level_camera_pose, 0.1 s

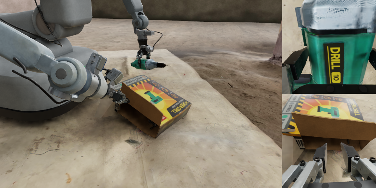R -59 349 729, 45 57 69, 78 12 -61, 26. L 24 434 1461, 8 99 -8, -61 -1 -79, 89. Camera 532, 0 41 91, 100 0 0
R485587432545557569578512439026 L506608615508599492439499421089

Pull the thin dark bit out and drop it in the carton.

R485587432545558569578512439026 L509604611511599492434501425050
